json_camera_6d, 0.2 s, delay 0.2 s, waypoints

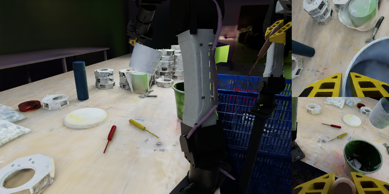R 378 -181 530, -91 39 14, -10 -53 84, 17. L -42 -226 746, -26 42 87, 95 28 15, 8. Camera 342, 0 -94 -35
{"right": {"position": [0.378, -0.181, 0.530], "rotation": [-0.403, -0.751, -0.522, -0.097, -0.533, 0.841], "gripper": 0.017}, "left": {"position": [-0.042, -0.226, 0.746], "rotation": [0.182, -0.861, 0.474, 0.948, 0.283, 0.149], "gripper": 0.008}}

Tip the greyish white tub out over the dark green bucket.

{"right": {"position": [0.378, -0.181, 0.531], "rotation": [-0.407, -0.751, -0.520, -0.086, -0.536, 0.840], "gripper": 0.002}, "left": {"position": [-0.077, -0.173, 0.779], "rotation": [-0.138, -0.922, 0.361, 0.962, -0.039, 0.269], "gripper": 0.000}}
